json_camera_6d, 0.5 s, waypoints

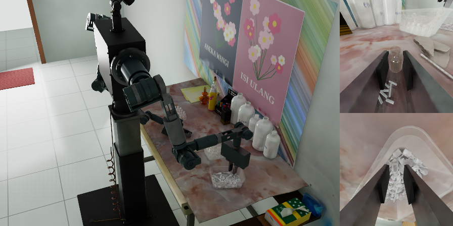R 328 299 1771, 0 83 56, 65 43 -63, 21. L 116 132 2081, 90 44 -8, -33 54 -78, 20. Base. Camera 1303, 0 -83 -56
{"right": {"position": [0.328, 0.299, 1.771], "rotation": [0.763, -0.356, 0.539, 0.646, 0.426, -0.633], "gripper": 0.021}, "left": {"position": [0.116, 0.132, 2.081], "rotation": [0.294, -0.724, -0.624, -0.332, 0.535, -0.777], "gripper": 0.020}, "base": [0.000, 0.000, 0.000]}

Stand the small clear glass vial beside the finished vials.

{"right": {"position": [0.333, 0.314, 1.784], "rotation": [0.762, -0.363, 0.537, 0.648, 0.423, -0.633], "gripper": 0.020}, "left": {"position": [0.116, 0.132, 2.081], "rotation": [0.294, -0.724, -0.624, -0.332, 0.535, -0.777], "gripper": 0.016}, "base": [0.000, 0.000, 0.000]}
